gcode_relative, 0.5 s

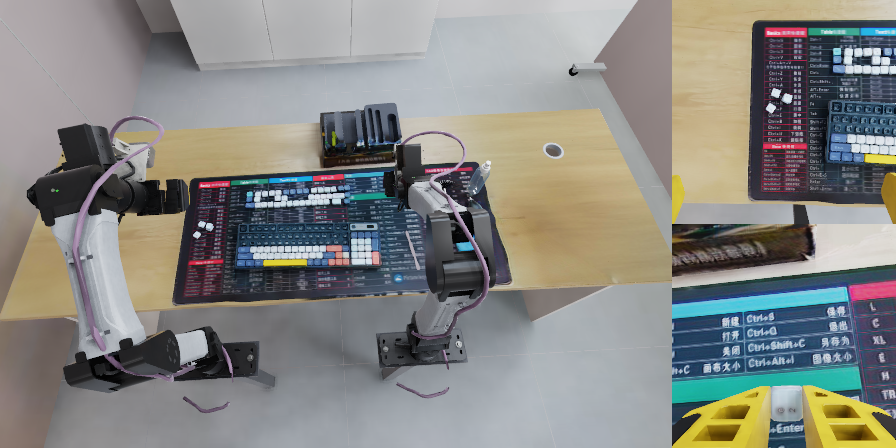R 432 -241 81, 61 -1 -79, -6 -100 -3, 16. L 272 298 321, 49 3 -87, 2 -100 -2, 94. Camera -123 -48 936, 45 -1 -89, -6 -100 -1

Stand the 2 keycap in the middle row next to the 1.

T1 G91 G1 X-2.4 Y1.6 Z-19.7 A2.7 B3.0 C-16.0 S11.7
